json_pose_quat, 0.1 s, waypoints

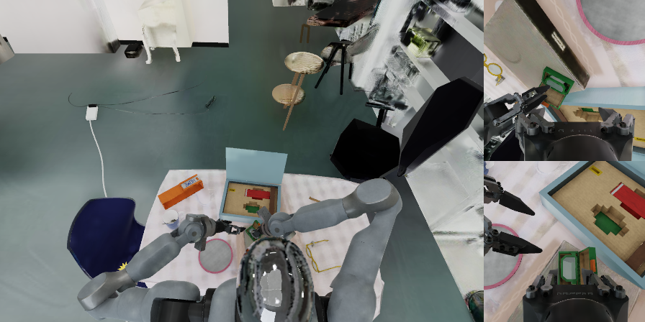R 393 -7 103, 31 28 -91, 64 -77 -1, 38. L 404 76 135, 39 -61 -69, 50 77 -40, 89. Camera -114 61 1258, 63 0 -78, 2 -100 1
{"right": {"position": [0.393, -0.007, 0.103], "rotation": [0.077, -0.918, -0.334, -0.199], "gripper": 0.038}, "left": {"position": [0.404, 0.076, 0.135], "rotation": [0.276, 0.194, 0.898, -0.281], "gripper": 0.089}}

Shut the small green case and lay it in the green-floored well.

{"right": {"position": [0.396, -0.006, 0.139], "rotation": [0.080, -0.917, -0.334, -0.204], "gripper": 0.001}, "left": {"position": [0.403, 0.057, 0.132], "rotation": [0.259, 0.246, 0.902, -0.242], "gripper": 0.090}}
